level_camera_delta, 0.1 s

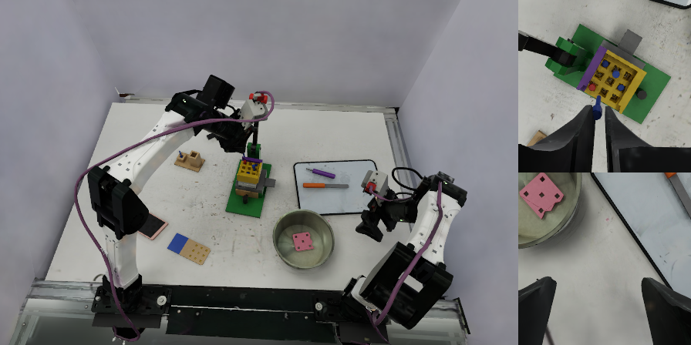R 299 781 356, -61 69 39, 53 -1 85, 76. L -41 716 544, 61 76 22, 32 2 -95, 9. Camera 935, 1 84 54, 100 -1 0

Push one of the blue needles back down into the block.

R500500500500500500501 L508522498496519502491
